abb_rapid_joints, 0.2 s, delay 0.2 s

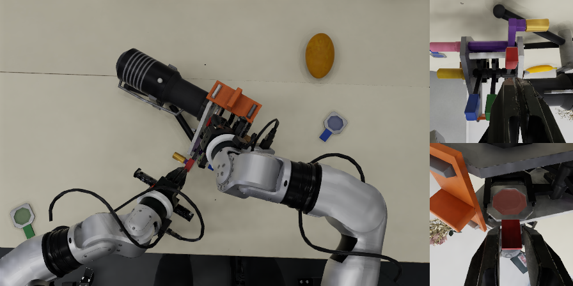R joints -102 -33 68 -1 -83 -69 40, 350 22 182, 69 22 -69, -71 41 -57, 16. L joints -42 69 -34 -46 75 -40 -52, 267 77 132, 68 -35 -64, 47 88 3, 0. Camera 144 13 840, 25 1 -97, 3 -100 0
T_ROB_R: MoveAbsJ [-101.9,-32.6,67.7,-1.3,-82.9,-69.5,40.2], vmax, fine, tool0;
T_ROB_R: g_MoveTo 16.3;
T_ROB_L: MoveAbsJ [-42.3,69.0,-34.4,-45.9,74.6,-40.0,-51.6], vmax, fine, tool0;
T_ROB_L: g_MoveTo 0.0;

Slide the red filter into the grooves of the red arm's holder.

T_ROB_R: MoveAbsJ [-99.9,-33.0,69.6,-1.0,-89.0,-67.3,35.4], vmax, fine, tool0;
T_ROB_R: g_MoveTo 0.0;
